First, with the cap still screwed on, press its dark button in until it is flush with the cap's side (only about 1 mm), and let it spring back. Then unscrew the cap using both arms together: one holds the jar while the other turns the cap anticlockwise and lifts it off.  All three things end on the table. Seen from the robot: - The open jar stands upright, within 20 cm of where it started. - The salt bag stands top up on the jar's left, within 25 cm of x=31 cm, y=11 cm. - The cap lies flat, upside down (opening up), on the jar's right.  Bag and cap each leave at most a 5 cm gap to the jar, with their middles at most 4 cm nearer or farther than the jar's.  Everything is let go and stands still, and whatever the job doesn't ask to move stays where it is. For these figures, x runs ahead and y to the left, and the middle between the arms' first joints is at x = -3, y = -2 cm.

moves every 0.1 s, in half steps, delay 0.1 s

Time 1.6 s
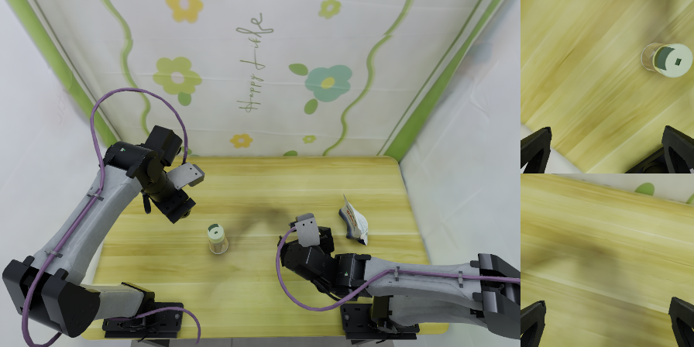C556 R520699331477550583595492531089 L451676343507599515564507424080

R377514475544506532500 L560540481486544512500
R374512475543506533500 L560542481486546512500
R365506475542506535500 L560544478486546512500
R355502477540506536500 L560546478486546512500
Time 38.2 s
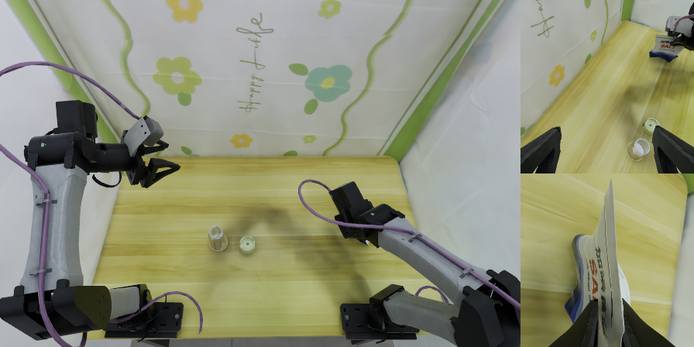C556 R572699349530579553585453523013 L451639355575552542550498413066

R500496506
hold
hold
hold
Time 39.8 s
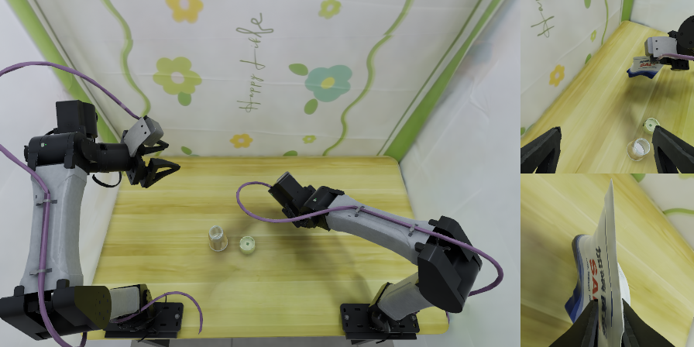C556 R525693360508577563568450553013 L451639355575552542550498413066

R355490532508452500490
R352492529509450503490
R346492527507446504490
R342492522509444506490
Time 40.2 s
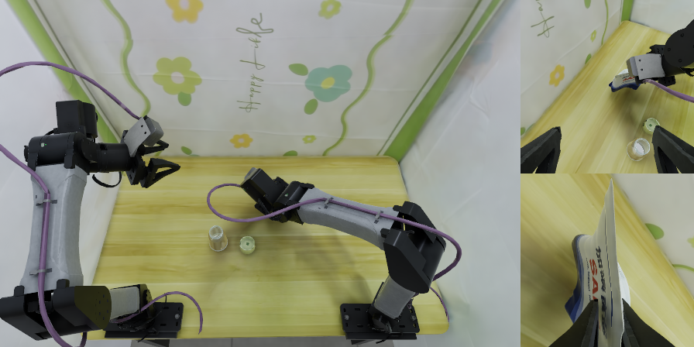C556 R506693366496574567557447562013 L451639355575552542550498413066

R336492520509442506490
R331492514509442508490
R329492510509440508490
R327492500507440510490
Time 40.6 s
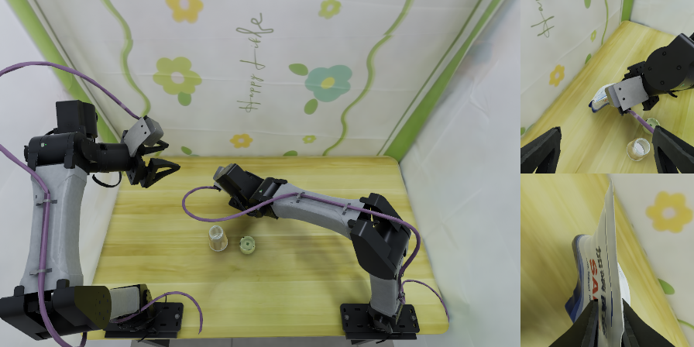C556 R483693370480572567541444572012 L451639355575552542550498413066

R327492492507440510490
R328492473504440510490
R328494459503440508490
R340498429497442506490
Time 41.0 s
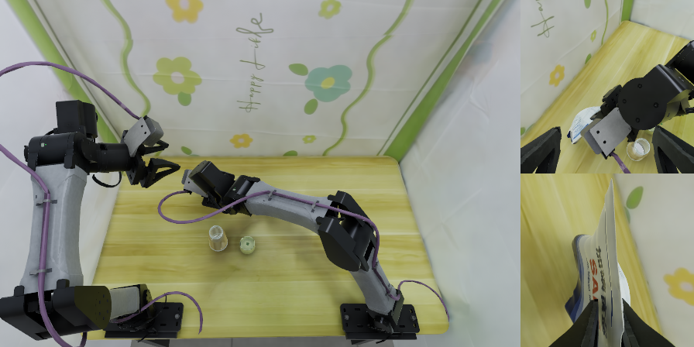C556 R459694371463569562525442578012 L451639355575552542550498413066

R354504406493446502490
R388514375486456495490
R413522354481464490490
R448526355477476486490
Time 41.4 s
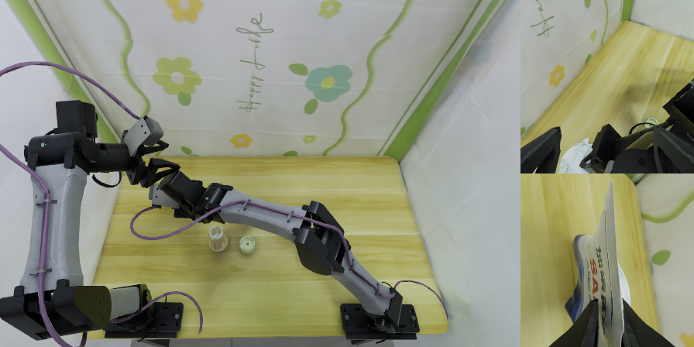C556 R439695357453570553508444582012 L451639355575552542550498413066

R471526366477486486490
R490522398477492489490
R500518425481498490490
R502514458486500495490
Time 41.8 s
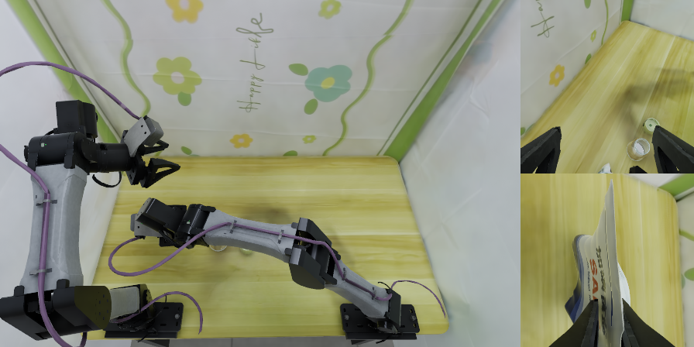C556 R436697339455577545500450586012 L451639355575552542550498413066

R500510477490498499490
R498508487493498502490
R497506489493496502490
R496506490493496502490
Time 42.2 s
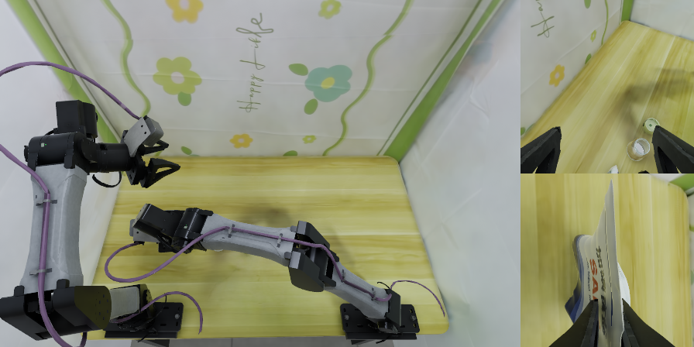C556 R436698338457579544500451587012 L451639355575552542550498413066

R496506490493496502490
R496506487496496501490
R496504487496496501490
R497504492
R497502497
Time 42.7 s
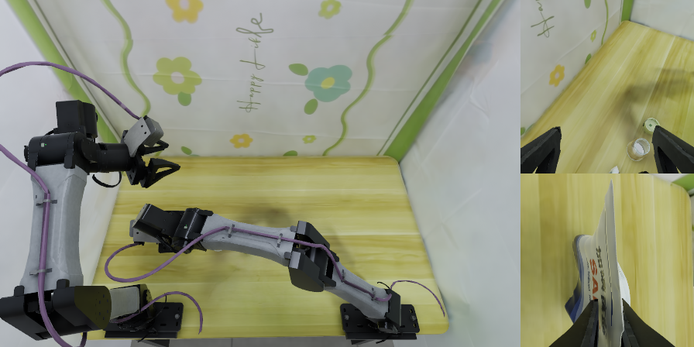C556 R436698337456579542500453588012 L451639355575552542550498413066

hold
hold
hold
hold
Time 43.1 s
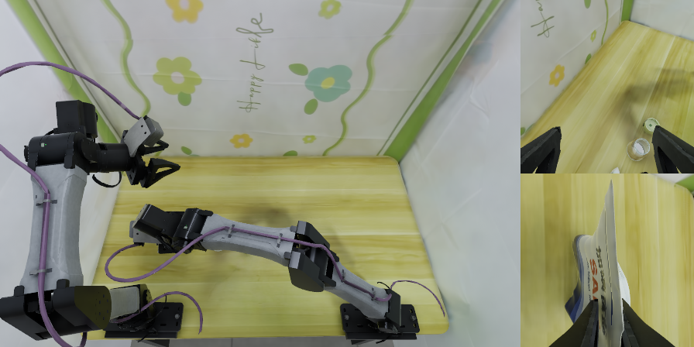C556 R436699337456580541499454589012 L451639355575552542550498413066

hold
hold
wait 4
R528510494
R554522488
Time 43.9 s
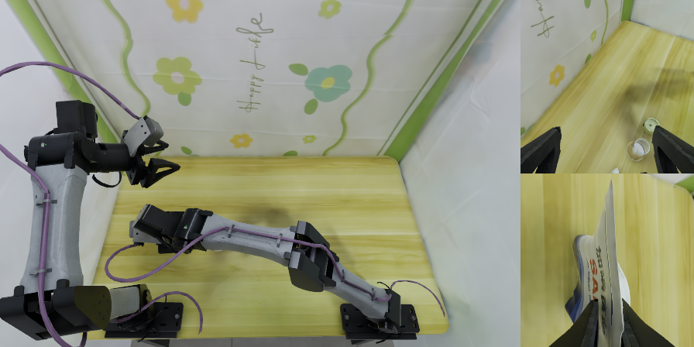C556 R438702336457580541499454589012 L451639355575552542550498413066

R556524488
R531498494
R513504498
R507512498
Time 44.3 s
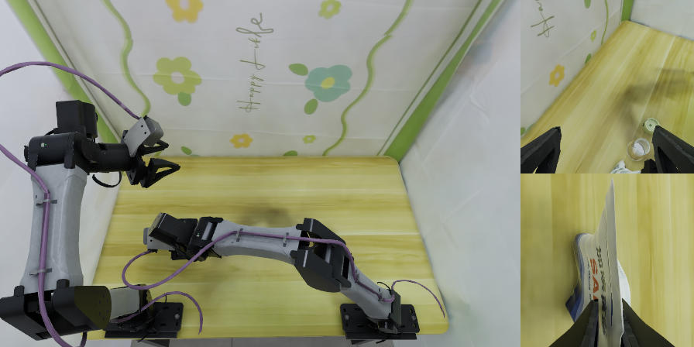C556 R443705335455579542500453588012 L451639355575552542550498413066

R508512497
R507514496
R508516494497498497540
R508516494497498494540
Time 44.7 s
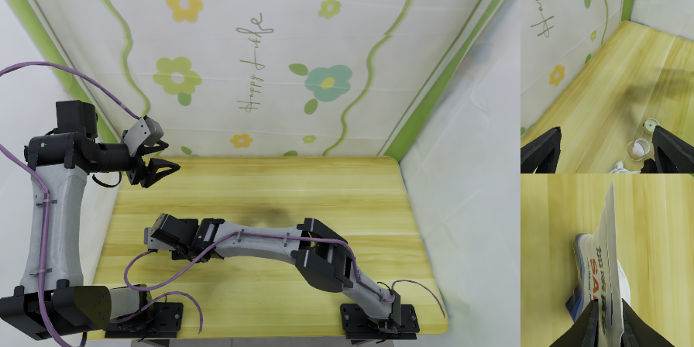C556 R442705335453577543501452588023 L451639355575552542550498413066

R513516493496498493540
R517518491496498490519
R518520490494498489512
R520520491494498489500
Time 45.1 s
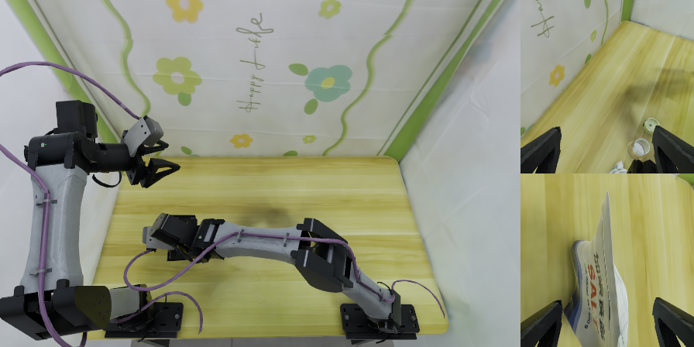C556 R441704336452576543502452587068 L451639355575552542550498413066

R520520491494498489500
R517518491496498490500
R514516494497498492500
R513488487497498494507
